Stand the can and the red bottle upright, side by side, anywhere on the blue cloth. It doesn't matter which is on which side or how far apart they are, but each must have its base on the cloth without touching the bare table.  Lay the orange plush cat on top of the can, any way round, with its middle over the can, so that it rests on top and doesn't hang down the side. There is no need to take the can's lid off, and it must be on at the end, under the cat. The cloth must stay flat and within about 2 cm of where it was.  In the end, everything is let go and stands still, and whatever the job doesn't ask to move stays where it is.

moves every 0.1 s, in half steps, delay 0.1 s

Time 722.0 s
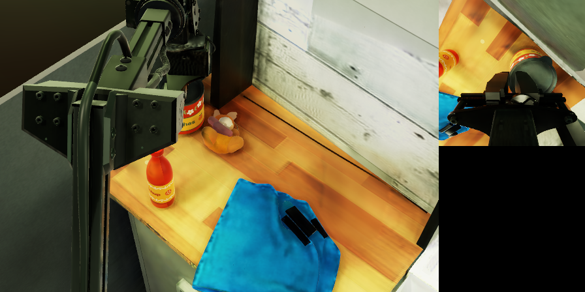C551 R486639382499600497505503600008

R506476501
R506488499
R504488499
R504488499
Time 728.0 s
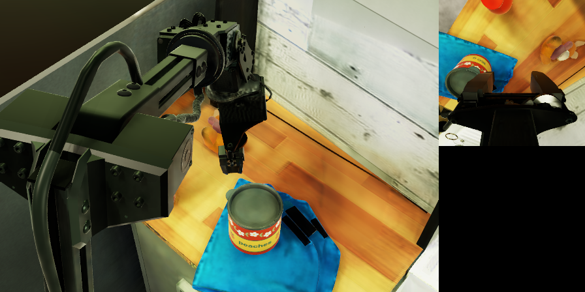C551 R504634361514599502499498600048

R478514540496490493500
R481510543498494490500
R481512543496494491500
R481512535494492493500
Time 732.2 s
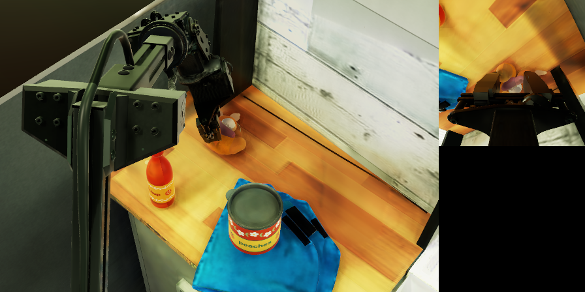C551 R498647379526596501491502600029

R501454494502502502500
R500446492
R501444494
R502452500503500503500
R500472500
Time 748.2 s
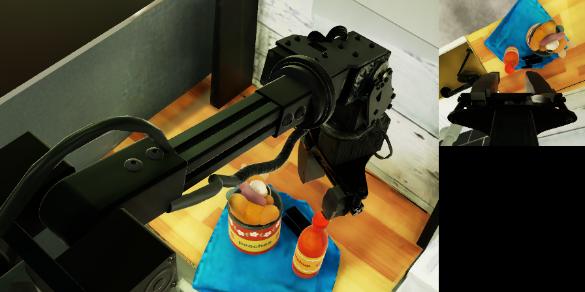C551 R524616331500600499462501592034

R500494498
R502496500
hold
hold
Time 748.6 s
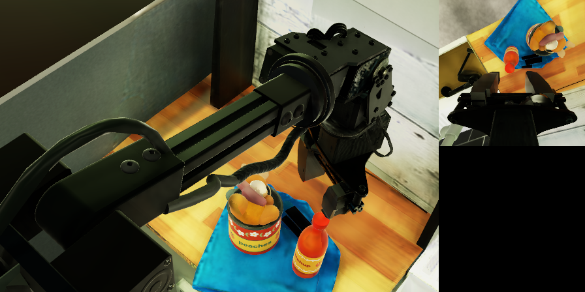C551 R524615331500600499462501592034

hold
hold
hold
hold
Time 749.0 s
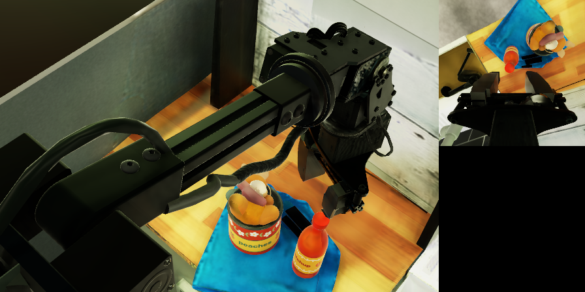C551 R524615331500600499462501592034

hold
hold
hold
hold
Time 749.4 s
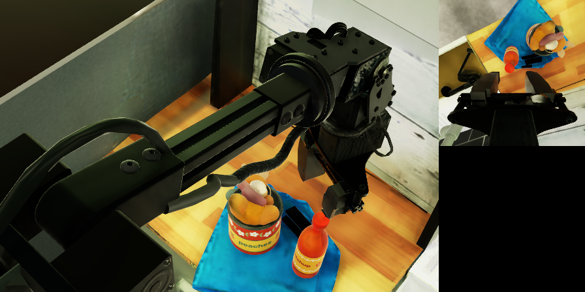C551 R524615331500600499462501592034

hold
hold
hold
hold
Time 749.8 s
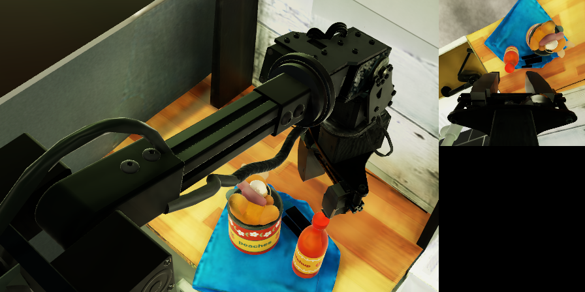C551 R524615331500600499462501592034

done
